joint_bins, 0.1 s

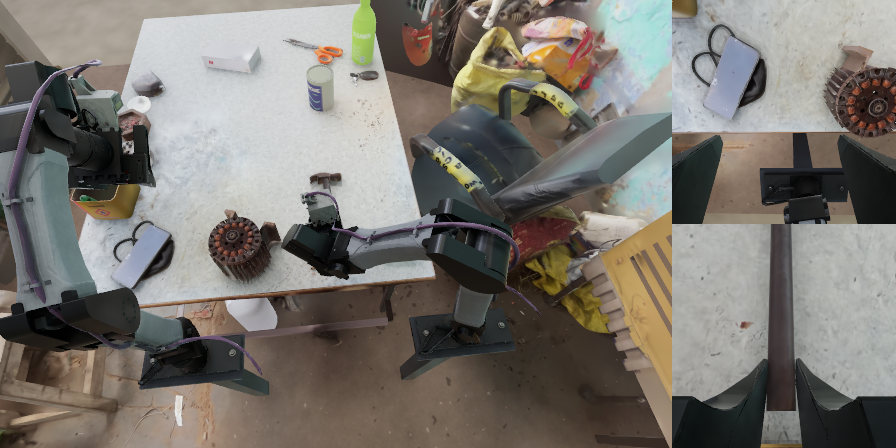R joints 65 102 55 -11 53 39, 265 -30 67, 86 -5 -51, 6 -98 20, 20. L joints 10 84 111 -86 4 11, 275 351 322, 51 1 -86, -2 -100 -3, 87. Camera -158 -12 861, 48 -3 -87, -9 -100 -2

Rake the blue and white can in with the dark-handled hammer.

124 131 128 133 128 127 0 128 128 128 128 128 128 255
